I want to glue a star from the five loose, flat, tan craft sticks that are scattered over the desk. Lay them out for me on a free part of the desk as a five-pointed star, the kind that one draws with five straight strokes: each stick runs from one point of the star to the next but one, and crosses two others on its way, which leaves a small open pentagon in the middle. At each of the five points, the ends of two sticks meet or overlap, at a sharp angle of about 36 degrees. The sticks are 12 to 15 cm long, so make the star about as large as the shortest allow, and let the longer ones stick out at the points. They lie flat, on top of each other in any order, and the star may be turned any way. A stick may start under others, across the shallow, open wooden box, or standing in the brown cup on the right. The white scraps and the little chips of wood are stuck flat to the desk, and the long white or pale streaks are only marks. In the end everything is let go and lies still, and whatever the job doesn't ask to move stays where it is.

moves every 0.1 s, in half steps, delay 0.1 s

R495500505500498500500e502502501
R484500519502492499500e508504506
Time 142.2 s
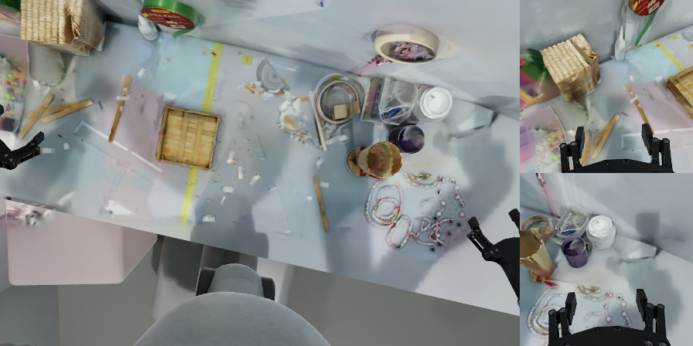C595 R615666218486557581598498518071e567641110 L407669261545559567582503443071e408642145

R467498538506484498500e516510514
R449496555507476496500e525514522
R432496568509468494500e533516530
R414492579511462493500e542518538
R400488581512456491500e548516545
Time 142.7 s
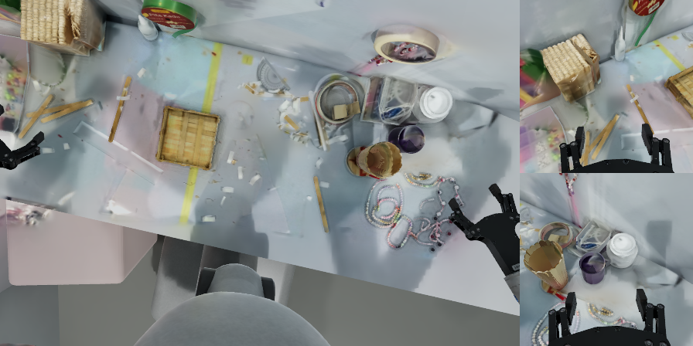C595 R603666230472553580593494536071e572644115 L407669261545559567582503443071e408642145

R387486578513452488500e553514552
R379486572513448486500e557512557
R372488562512444482500e560508562
R371490545513442480500e563500564
R375498528512440476500e563494564
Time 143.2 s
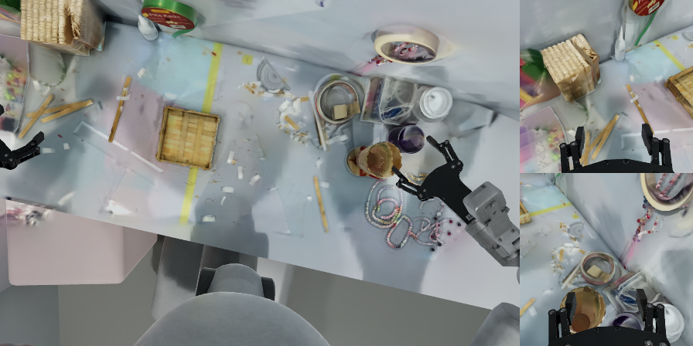C595 R573664247444551566566478572071e586646128 L407669261545559567582503443071e408642145

R383508511512440474500e562486566
R394514498509442473500e561480564
R410526481506444469500e558474561
R430534469506444469500e555466558
R450542460504448470500e552462552
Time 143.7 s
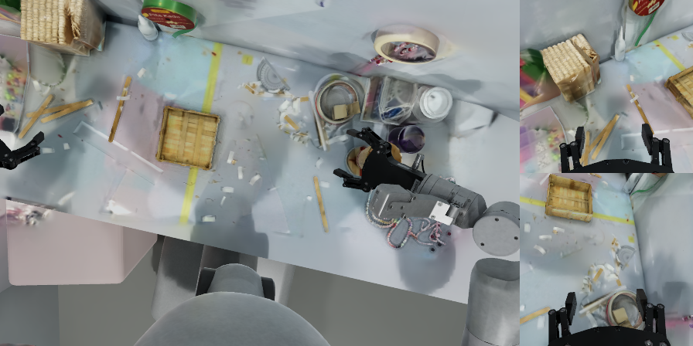C595 R545669246430562536514462592071e601642144 L407669261545559567582503443071e408642145

R471548454502452468500e548458545
R488550449500454469500e542456540
R505548449500460469500e538454533
R520548451498464471500e534454526
R526542451498468476500e529458521
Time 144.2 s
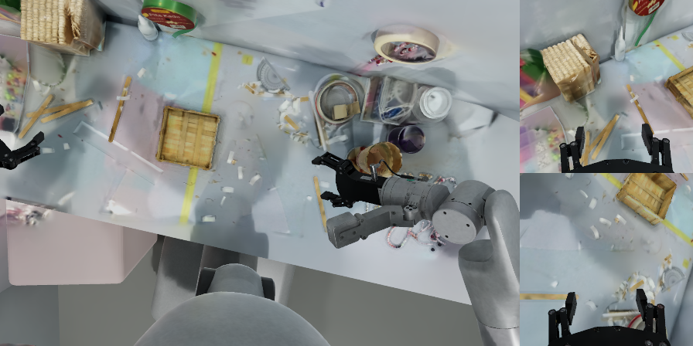C595 R539683233440580508466465587071e611632154 L407669261545559567582503443071e408642145

R534538458496474478500e523462517
R533532462495478481500e518466514
R531524471496484485500e515472510
R525516479499490488500e510480506
R515510488498494492500e505488503
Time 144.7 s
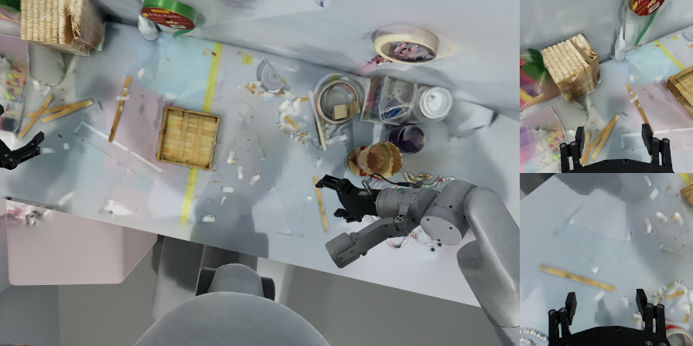C595 R546691223454589495444476579071e616623157 L407669261545559567582503443071e408642145

R505502495e503496503
hold
hold
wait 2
R498500501502498499500e500500500
R492502500504494499500e500500506
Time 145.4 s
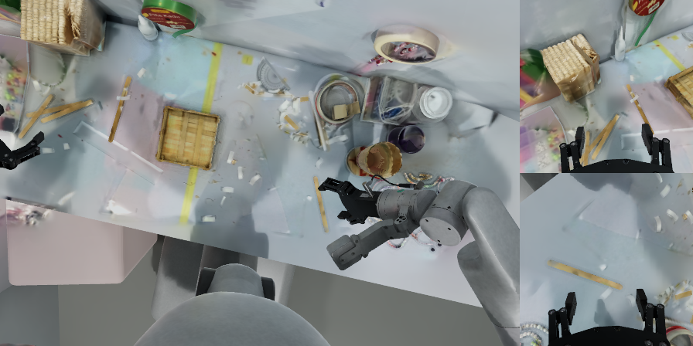C595 R547692222456590493442477578071e617622158 L407669261545559567582503443071e408642145

R482506501504490499500e500502515
R472508505508484500500e499504525
R463508508512480499500e499506534
R458508507512476497500e496504540
R454508506514470496500e497502549
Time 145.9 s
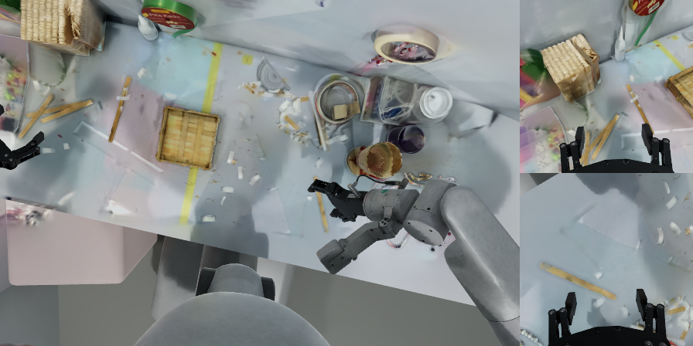C595 R542695222459591492432475569071e617622163 L407669261545559567582503443071e408642145

R456510506517466495500e496498555
R459512503517464493500e497492557
R465512499516462491500e496486563
R471512500518460489500e495478566
R482514496517458487500e495472564
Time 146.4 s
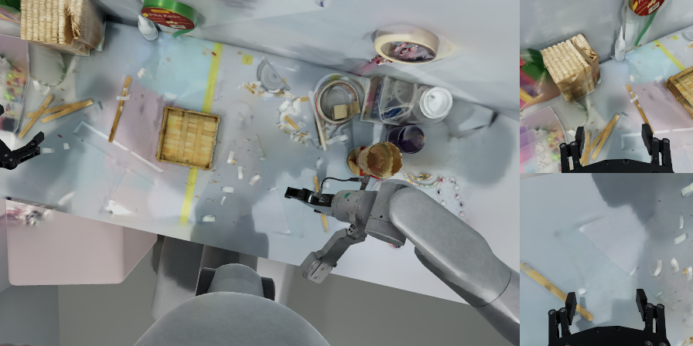C595 R533699221468594493413473541071e616620176 L407669261545559567582503443071e408642145

R495514495517458485500e494466562
R507514496514458484500e493460558
R518514497514460484500e492456556
R527514499514464482500e493454550
R535512499510466483500e491454544
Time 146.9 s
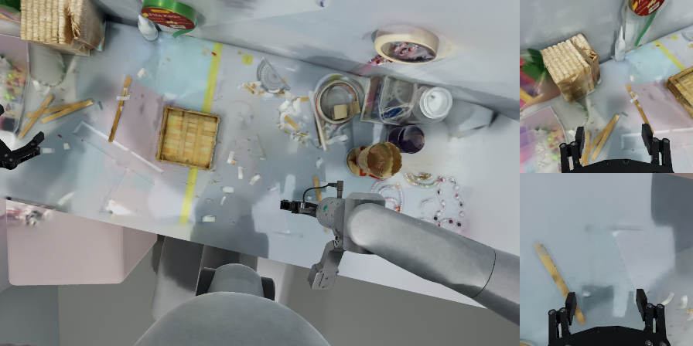C595 R535705218484599495401484504071e615612190 L407669261545559567582503443071e408642145

R537510500508470483500e491456536
R540508502508476483500e493460529
R534504501505480488500e494466522
R525502501504484491500e496474516
R516500504503490495500e496484509
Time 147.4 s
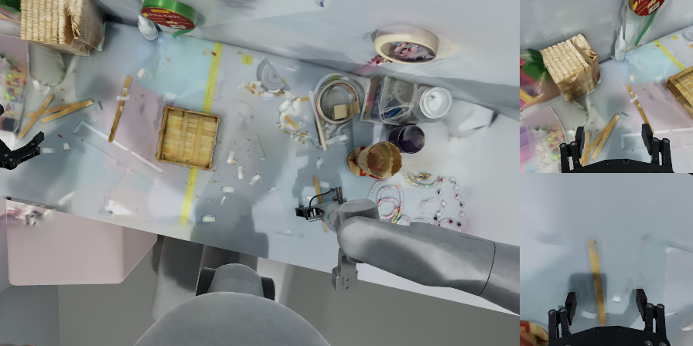C595 R545707217498600499402498481071e613602198 L407669261545559567582503443071e408642145

Re499494504
hold
hold
hold
hold
R499504498500500500460
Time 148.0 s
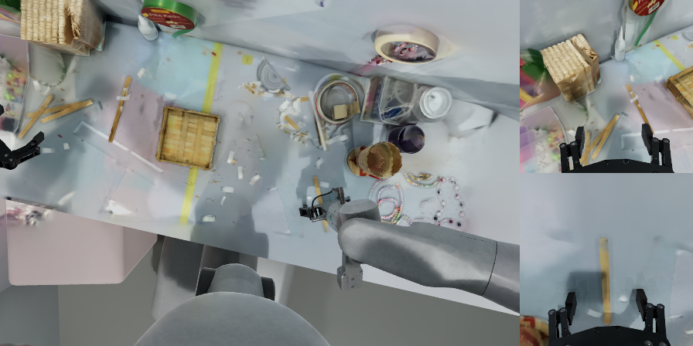C595 R546707218500600500402500478071e613601199 L407669261545559567582503443071e408642145

R499508498500500500460
R499510496500498500462
R501510496500498500481
R501510496500498500492
R501506496
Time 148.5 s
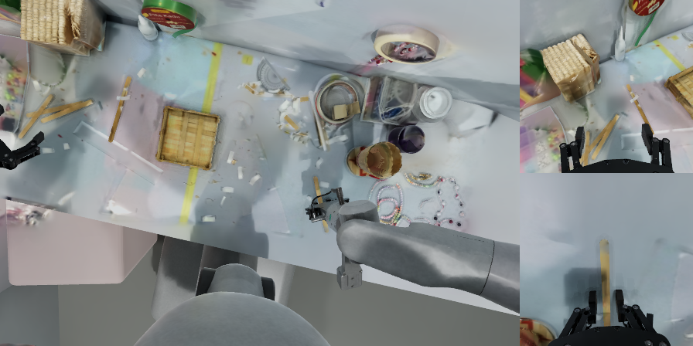C595 R546709218500600500403500477022e613601199 L407669261545559567582503443071e408642145

R501504496
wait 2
R499502498
R499504498
hold
R500504500
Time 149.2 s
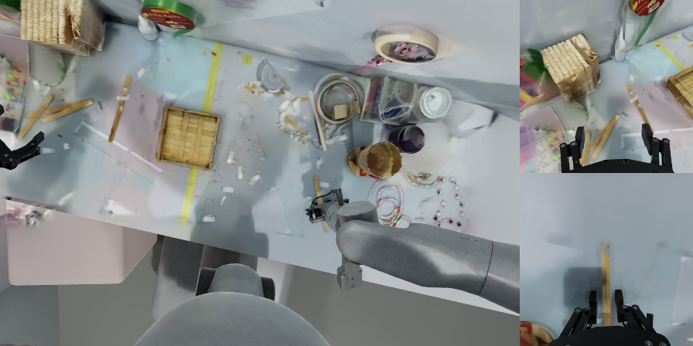C595 R546710217500600500403500477021e612602199 L407669261545559567582503443071e408642145

hold
R500504500
R500504500
R500504500
R498506501
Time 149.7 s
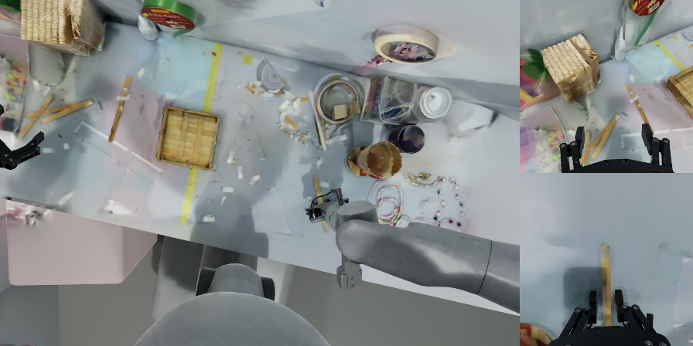C595 R546710217500600500403500477021e612602199 L407669261545559567582503443071e408642145

R498506501
R499506498
R500506500
R500506500
R500500500
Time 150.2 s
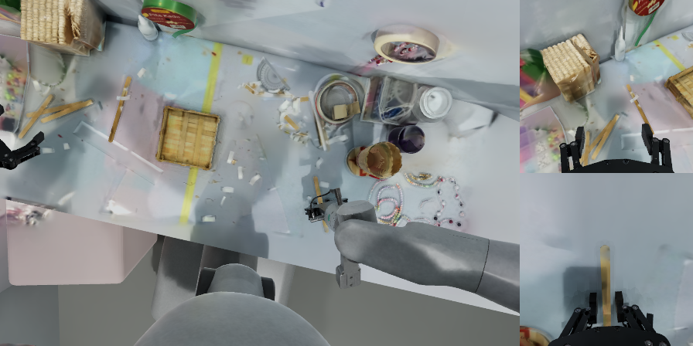C595 R546711217500600500403500477020e612603199 L407669261545559567582503443071e408642145

hold
R500498500
hold
R500502500
R500504500
R500506500500500500493
R502506499500500500493
R502508501
R504508501
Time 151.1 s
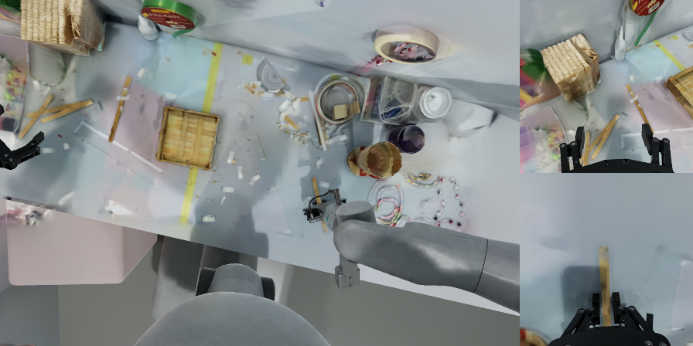C595 R545712217499600500403499476013e612603200 L407669261545559567582503443071e408642145

R507506502
R507506502
R507506502
R507506502
R507506502
R507506502
R507506502
R507506502
R507506502499500498496
R507506502
R509506502
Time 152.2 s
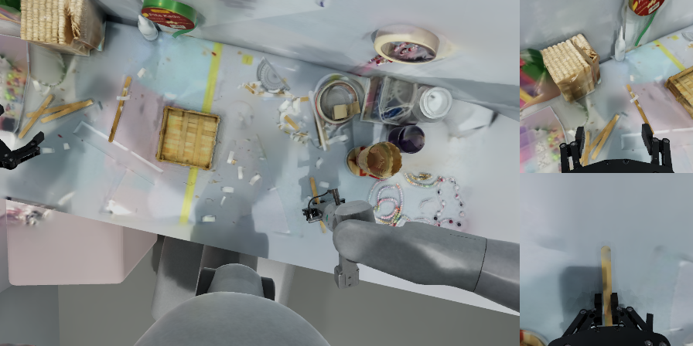C595 R545712217499600500403499476009e612603200 L407669261545559567582503443071e408642145

R509504502
R509502502
R509502502
R509486502
R507470502
R492472510502502499500
R483482521
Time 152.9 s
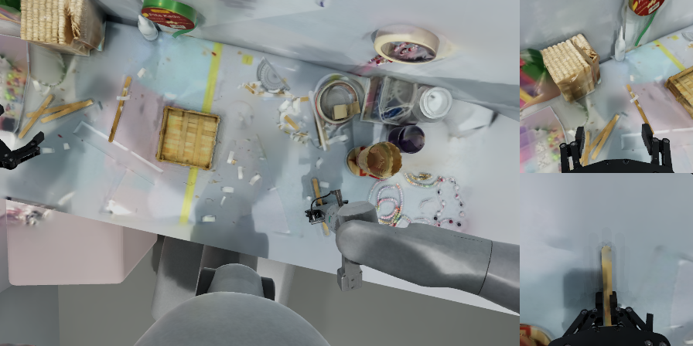C595 R546709217500600499403500477008e612602199 L407669261545559567582503443071e408642145

R479486520502502499500
R479488522
R486492518502502499500
R484496519
R481498520500504500500
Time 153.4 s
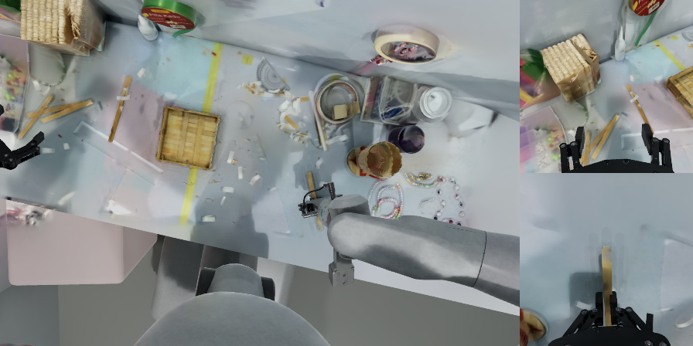C595 R542707220500600500402500479008e609601204 L407669261545559567582503443071e408642145

R477498523
R477500523500502500500e475492532
R475500521502504499500e473490532
R478498525
R482498517
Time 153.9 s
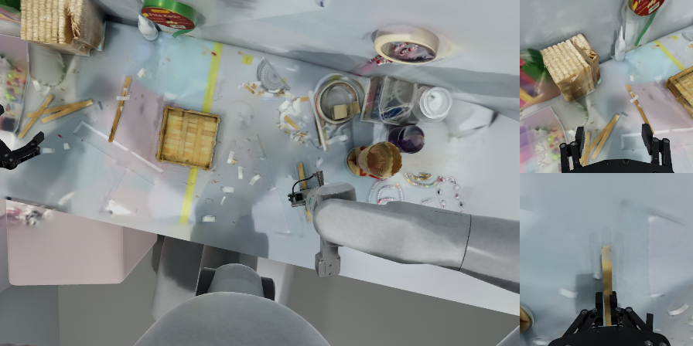C595 R536707225500600500402500482008e604601210 L407669261545559567582503443071e408642145

R481498520500502500500
R479498520
R477500523502504499500
R477500521e472492526
R474500519500502500500e471488529
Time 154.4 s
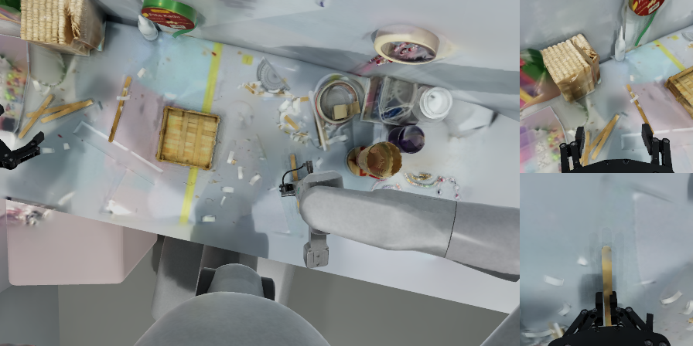C595 R531707230500600500401500485008e600601214 L407669261545559567582503443071e408642145

R477498523499502498500
R482498519
R482498519502502499500
R482498517
R479500516500502500500e476490519
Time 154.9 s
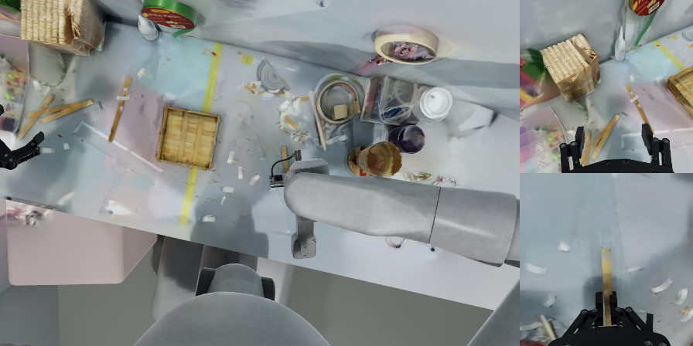C595 R526706234501600500401501487008e594600219 L407669261545559567582503443071e408642145

R481500513e476488519
R486498516502502499500
R487498514
R489498511
R488498509
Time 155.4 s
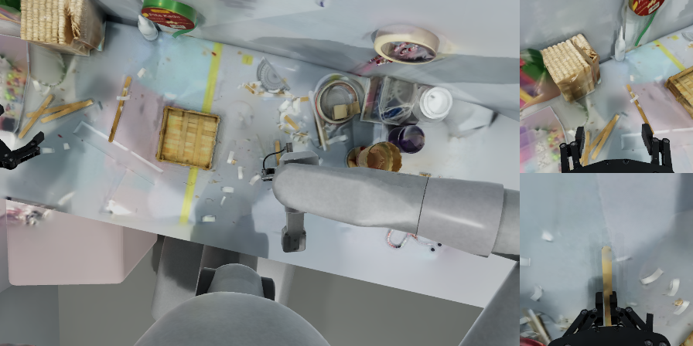C595 R522707237501600500401501489008e590599223 L407669261545559567582503443071e408642145

R490500509500502500500e484490511
R489500507e482488511
R492498510
R492498508
R492498508
